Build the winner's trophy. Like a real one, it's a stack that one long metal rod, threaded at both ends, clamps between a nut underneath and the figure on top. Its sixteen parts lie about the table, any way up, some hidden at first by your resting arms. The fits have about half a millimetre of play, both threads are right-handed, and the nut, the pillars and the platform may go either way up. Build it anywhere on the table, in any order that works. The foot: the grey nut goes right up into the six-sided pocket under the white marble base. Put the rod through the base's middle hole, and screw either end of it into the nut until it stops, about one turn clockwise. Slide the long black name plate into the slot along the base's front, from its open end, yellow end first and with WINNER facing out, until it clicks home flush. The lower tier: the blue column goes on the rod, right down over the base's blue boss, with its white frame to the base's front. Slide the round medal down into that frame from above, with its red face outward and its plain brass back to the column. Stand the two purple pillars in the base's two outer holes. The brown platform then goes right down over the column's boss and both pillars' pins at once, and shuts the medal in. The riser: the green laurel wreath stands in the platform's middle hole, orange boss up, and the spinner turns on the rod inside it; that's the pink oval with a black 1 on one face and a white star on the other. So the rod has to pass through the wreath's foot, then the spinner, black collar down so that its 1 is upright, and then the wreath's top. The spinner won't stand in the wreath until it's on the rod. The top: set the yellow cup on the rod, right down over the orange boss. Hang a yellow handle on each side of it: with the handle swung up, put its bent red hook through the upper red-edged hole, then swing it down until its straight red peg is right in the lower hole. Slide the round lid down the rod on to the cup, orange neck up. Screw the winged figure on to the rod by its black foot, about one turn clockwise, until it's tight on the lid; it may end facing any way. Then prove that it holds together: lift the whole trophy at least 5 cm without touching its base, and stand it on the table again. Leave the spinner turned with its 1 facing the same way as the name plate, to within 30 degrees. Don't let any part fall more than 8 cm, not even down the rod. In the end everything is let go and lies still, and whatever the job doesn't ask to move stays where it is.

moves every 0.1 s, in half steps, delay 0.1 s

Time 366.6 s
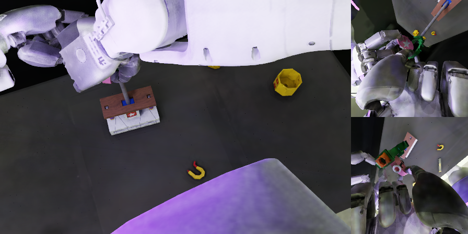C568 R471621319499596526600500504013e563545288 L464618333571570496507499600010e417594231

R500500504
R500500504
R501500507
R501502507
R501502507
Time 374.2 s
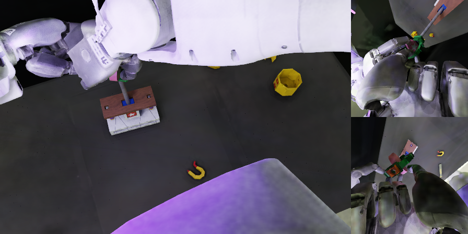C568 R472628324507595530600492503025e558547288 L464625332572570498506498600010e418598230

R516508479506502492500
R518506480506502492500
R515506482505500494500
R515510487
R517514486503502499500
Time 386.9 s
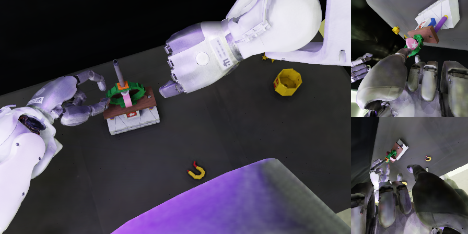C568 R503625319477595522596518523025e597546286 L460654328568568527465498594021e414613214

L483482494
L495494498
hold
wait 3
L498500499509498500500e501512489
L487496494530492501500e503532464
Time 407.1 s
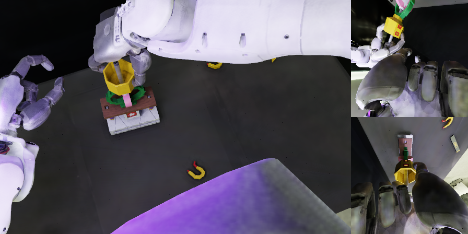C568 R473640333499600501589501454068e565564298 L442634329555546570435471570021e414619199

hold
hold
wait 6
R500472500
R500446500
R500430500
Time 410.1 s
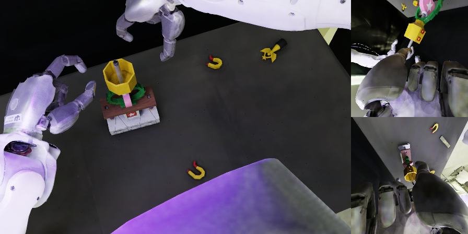C568 R488628342497599490580496440070e577562297 L472625318563553556456464583021e413618199

L591468449502520514500e495490502
L533488480501506507500e497496501
L506498496
hold
hold
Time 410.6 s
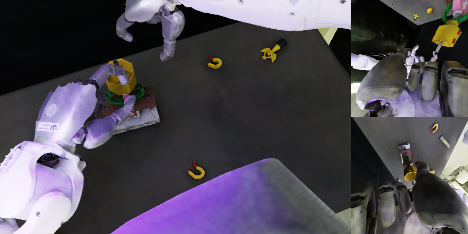C568 R488628342497599490580496440070e577562297 L480622314564556553463462585021e412617201

hold
L511512501498506504500e503502508
L543546502498522514500e511510529
L583588501497542527500e521518556
L616628487491558540500e532520578
L626658465486572551500e544516592
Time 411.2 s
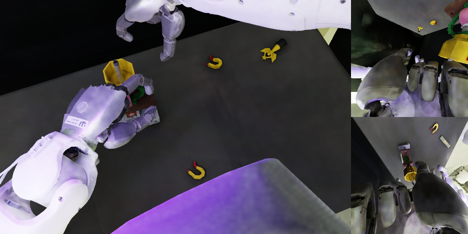C568 R488628342497599490580496440070e577562297 L496641313563570532496462592021e417619210

L612672443481578555500e550508598
L580670431478576558500e553498592
L542646431479566556500e550492582
L511608446483550547500e542490563
L497562468489530530500e527492537
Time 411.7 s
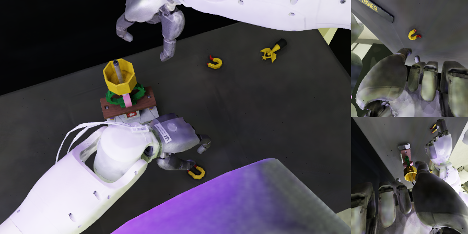C568 R488628342497599490580496440070e577562297 L512682296524596486564495576021e428619230

L498520490497512512500e511496514
hold
hold
hold
hold
L503508499500500500522
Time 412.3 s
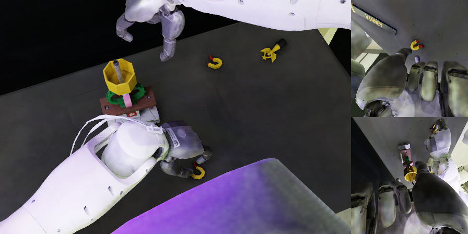C568 R488628342497599490580496440070e577562297 L512684295519597483568500573021e430619234

L503514497500500500522
L502512496498498499512
L503510497
L503512497e501494507
L503512497e500490509
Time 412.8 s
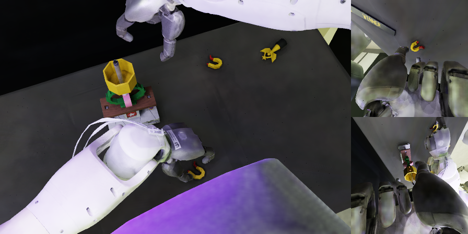C568 R488628342497599490580496440070e577562297 L513688294519597482568500573041e431619234

L502510501
L503510499
L503510499
L501508498
L501508498
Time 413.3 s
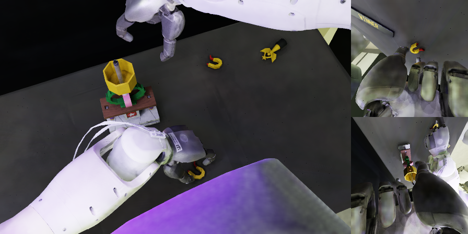C568 R488628342497599490580496440070e577562297 L514690294519597483568500574041e432619235

L501508498
L503508499
L503508499
L501508498
L501508498e499492506
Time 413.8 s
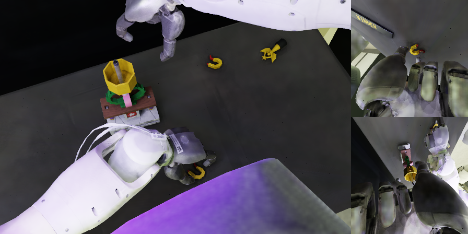C568 R488628342497599490580496440070e577562297 L514691294519597483568500574041e432619235

L501508498e501490507
L500504500
L500506500
L502508501
L503508499
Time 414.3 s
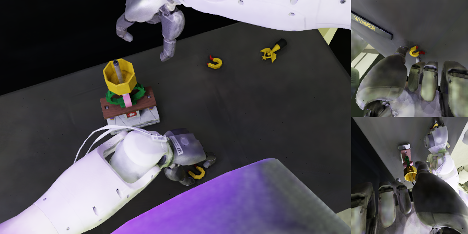C568 R488628342497599490580496440070e577562297 L514693293519597483568500574041e432619236

L501504498500500500492
L501502498500500500492
hold
hold
hold
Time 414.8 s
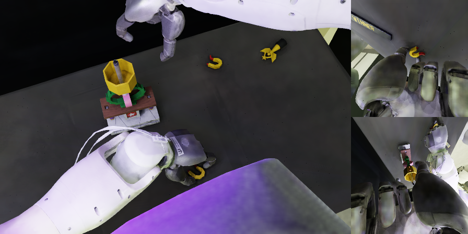C568 R488628342497599490580496440070e577562297 L514694293519597483568500574036e433619236

hold
L500502500
hold
L500502500500500500465
L500502500500500500465
L500500500500500500475
L500500500500500500475
L500500500500500500475
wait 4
R501502498496502500496 L495490502500498500490
R502504496493506501500 L490478502501496498490
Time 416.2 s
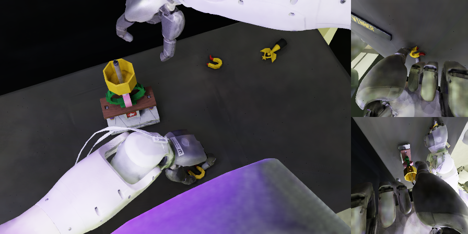C568 R488628342497599488580496440070e578562298 L514693293519597483568500574028e432619235

R502506495494508499500 L488474503501494498490
R502504495494508499500 L488478503500494500490
R501504494493508501500 L485480504501492498490
R502506495491510500500 L482478505501490498490
R502508495491510500500 L480478504501488498490
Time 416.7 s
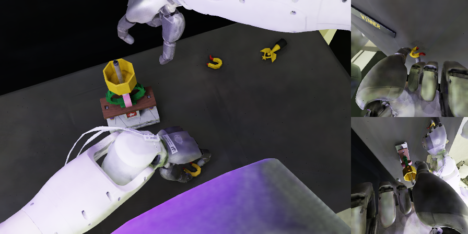C568 R489629341495598482575492435068e578563298 L511687294522596485562498578028e428617233

R502506495490510502500 L480480504501488498490
R502506495490510502500 L478480505499490497490
R502506495491508500500 L480480504500490496490
R501508494491508500493 L480482504502488496490
R501508494491510500493 L478484505501488498490
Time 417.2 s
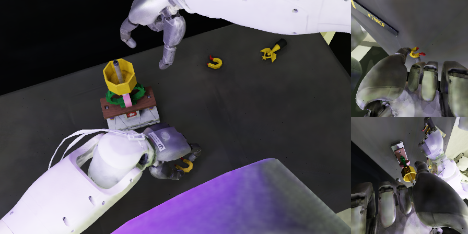C568 R489630339492597475570488430064e579564298 L506682295526596488554496584028e423615228

R503506493491512500500 L476484504499488497490
R503506493488512501500 L476482504500488496490
R502508495488510501500 L476484504500488496490
R502506496494506499500 L485490504501492498490
R502504495494508499500 L486488502501492498490
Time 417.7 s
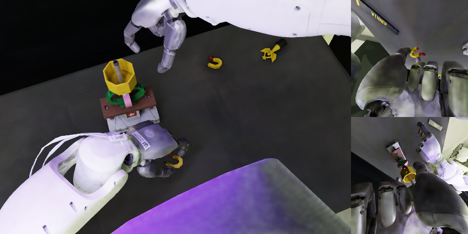C568 R489632338489594469564482425061e580566299 L500678296529595491545495589028e419614223

R502506495491510500500 L480484504499488497490
R502508495490510502500 L476484504499486497490
R503508493490510502500 L478484505501488498490
R503506493488512501500 L478484505501488498490
R502504496494508499500 L486490502501492498490
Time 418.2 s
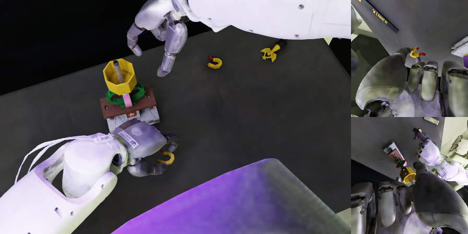C568 R490634336484591462556476421061e582567299 L494674298532594495534494594028e416613219

R502506495494506499492 L484492501499492497490
R501506492490510502492 L480486504500488496490
R501508492488512501500 L475484506502486496490
R502508495488512501500 L476486504502488496490
R503508493489510499500 L476486504499488497490
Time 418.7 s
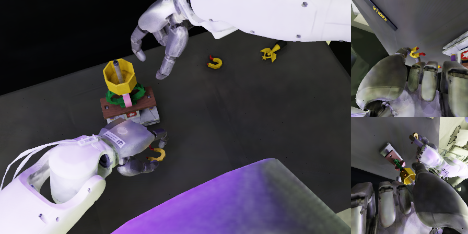C568 R490635335480588456550471418052e583569299 L489671299535593498525492596028e414612215

R503508493489510499500 L475490506499486497490
R501508492488512501500 L473494505502486496490
R502508490488512501500 L473494505502486496490
R502508490488512501500 L473494505500484496490
R502506495491510500500 L481496502499490497490
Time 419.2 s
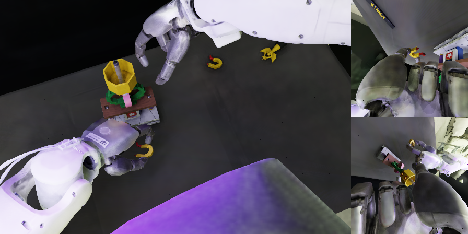C568 R491637332474582450541462417052e584571299 L482669300538592503511492599028e412611210

R502506496491510500492 L481500502499490497490
R501506494490512502492 L475502506502486496490
R503508493488512503500 L471502506502484496490
R504508491488512503500 L473502505500484496490
R502506495491510500500 L483502503499490497490
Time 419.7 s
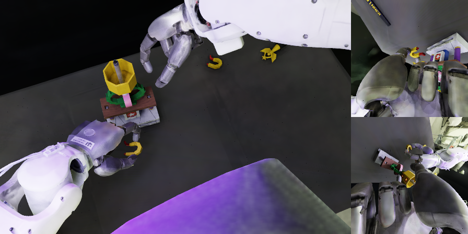C568 R492639330468577445533455417044e587573299 L476669302540591509499491600028e411611206

R502510490487516500500 L483502503501492498490
R503514484479524503500 L479504503502488496490
R506518483474526504492 L486504502499492497490
R505518485475526502492
R506518483475526502493
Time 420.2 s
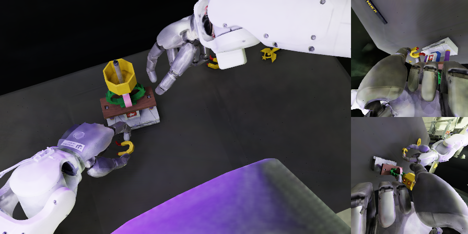C568 R492643326453564439517439422035e590575299 L473670302541590511493491599028e410611205

R506516483475526502500
R506516483475528502494e511494496
R506516483476528504500e508490497
R505516485476526504500
R505518485475526502500
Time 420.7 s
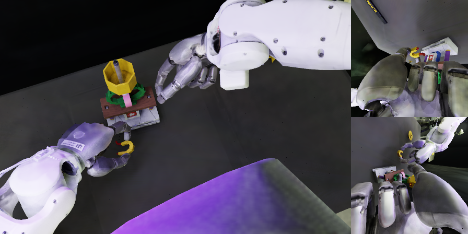C568 R494647322438550440502424435028e593576298 L473670302541590511493491599028e410611205

R506518483475526502500
R506516483474526504500e511496496
R506516483474528504500e506490496
R503514484477526503500
R506516483477526503500
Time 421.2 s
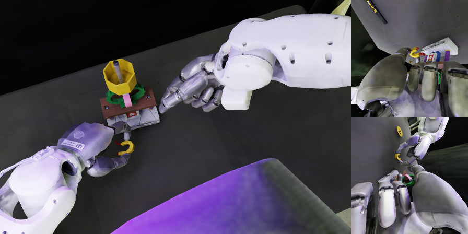C568 R495652317421534448490410457028e597577297 L473670302541590511493491599028e410611205

R506518483475528502500
R506518483475528502500e508502497
R506518483474526504500e505498498
R500518485479522503500
R496522485481520502500
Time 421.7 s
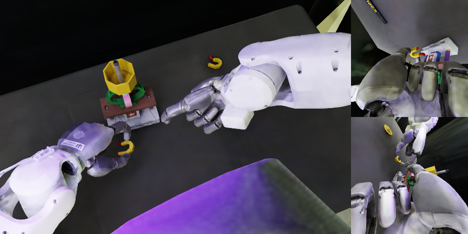C568 R496656313411523461485403479028e599579297 L473670302541590511493491599028e410611205

R493522486484518501500
R490522489491510500500
R484520493
R483516494497502501500
R484516493
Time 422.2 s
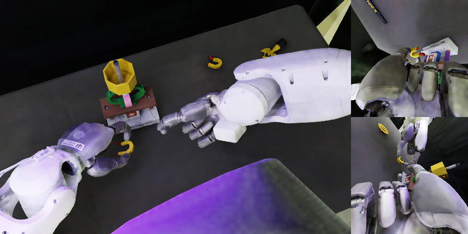C568 R493662309408519467484402488028e597583298 L473670302541590511493491599028e410611205

R485516495e477500507
R486512496497502501500e480498506
R487510494
R489512495
R490510498
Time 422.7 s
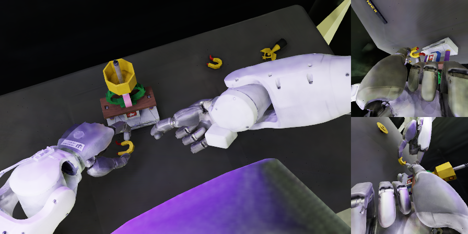C568 R490665308407519467484402489028e593584299 L473670302541590511493491599028e410611205

R492508499500502500500
R493508497
R493506497497502501500
R492504499
R494504499
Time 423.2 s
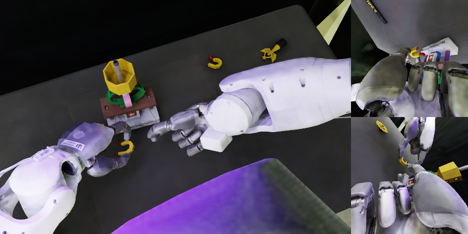C568 R488667307407518468484402490028e591586300 L473670302541590511493491599028e410611205

R494504499
R494504499
R492504499
R492504499
R494502499
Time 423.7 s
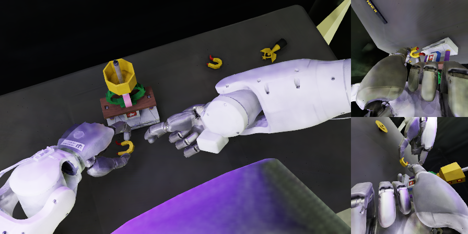C568 R486668307407518468484402490028e590587300 L473670302541590511493491599028e410611205

R494502499
R494504499
R495504498
R495504498
R494504499
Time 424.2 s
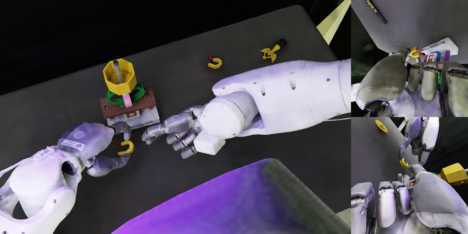C568 R485668306407518468484402490028e588587300 L473670302541590511493491599028e410611205

R496502500
hold
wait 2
R492502499
R486504496500502500500
R486504496
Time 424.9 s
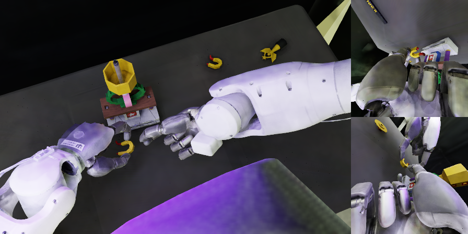C568 R483669306407518469484402490028e587588300 L473670302541590511493491599028e410611205

R492502499
R492502499
R490502498500502500500
R490502498
R490502498
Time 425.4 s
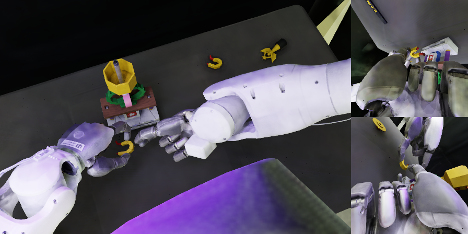C568 R480670305406518470484402490028e585589301 L473670302541590511493491599028e410611205

R492502499
R493502497
R493502497
R494502499
R494500499
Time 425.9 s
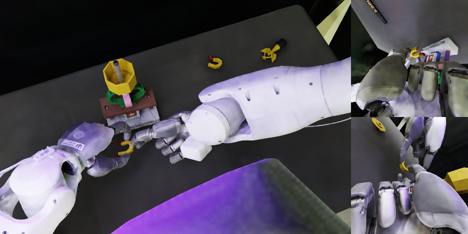C568 R478670305406518470484402490028e583590301 L473670302541590511493491599027e410611205

R493500497
R493502497
R494502499
R494502499
R494502499
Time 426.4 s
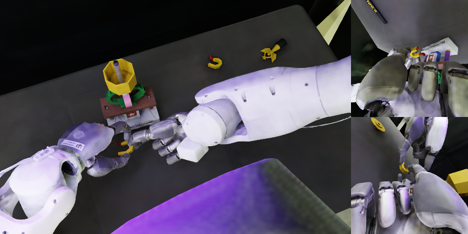C568 R477670304406518470484402490028e582590301 L473670302541590511493491599027e410611205

R495502498
R495500498
R496500500
R497500501500502500473
R500500500500502500473
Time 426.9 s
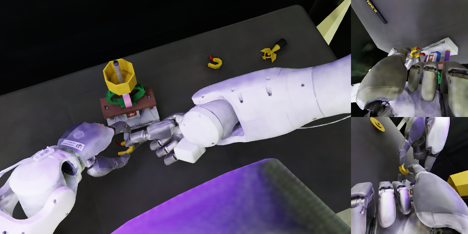C568 R476671304406518470484402490008e581590301 L473670302542590511493491599027e410611205

R501500498500500500495
R501500498500500500495
R500500500500500500495
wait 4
L500500500500500500518
L500500500500500500518
L500500500500500500516
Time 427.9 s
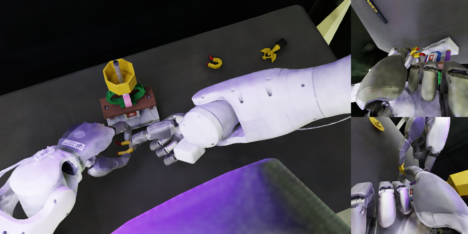C568 R476671304406518471484402490008e581590301 L473670302542590511493491599037e410611205

hold
hold
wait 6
L492482499
L482464496
L482462496
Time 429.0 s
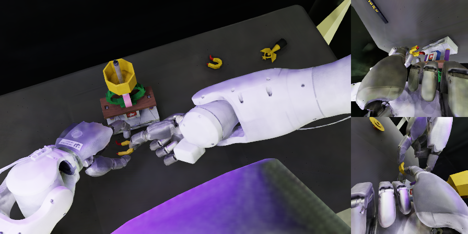C568 R476671304406518471484402490008e581590301 L471665302542590511493491599039e410609204

L486468496
L492482499
L496496500
L500500500
hold
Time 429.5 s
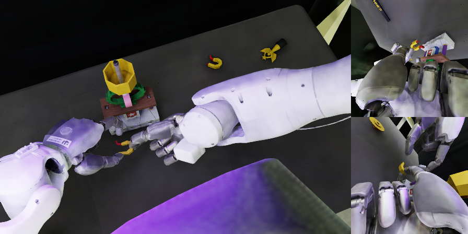C568 R476671304406519470484402489008e581589301 L469662301542590511493491599039e408607202

hold
R506498505507494499495
R513494510513488495495
R518492515517486492495
R519492515519484493495
R516492514516484494495
R518492515517484492495
